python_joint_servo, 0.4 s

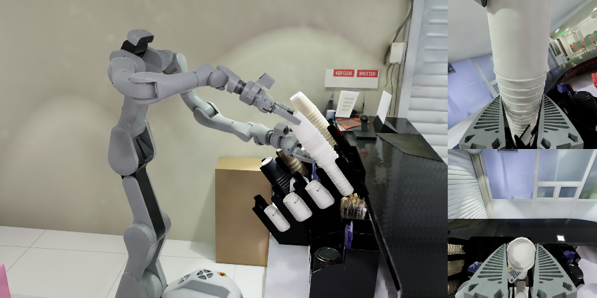R joints 17 -54 -85 -119 113 -19 -56, 581 -57 540, 86 21 -46, 24 -97 -1, 68. L joints 44 6 26 -68 13 -4 -4, 675 -27 402, 90 -44 2, -38 -79 -48, 93. Base. Camera 930 -1701 1018, -35 87 -34, 93 37 0
right.servo_j([0.300, -0.934, -1.482, -2.076, 1.971, -0.340, -0.981])
right.gripper.move(0.068)
left.servo_j([0.775, 0.111, 0.451, -1.180, 0.222, -0.078, -0.063])
left.gripper.move(0.093)
base.move(0.000, 0.000, 0.000)

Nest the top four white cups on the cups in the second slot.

right.servo_j([0.370, -1.009, -1.432, -2.193, 2.094, -0.379, -1.048])
right.gripper.move(0.065)
left.servo_j([0.776, 0.111, 0.451, -1.181, 0.222, -0.078, -0.063])
left.gripper.move(0.092)
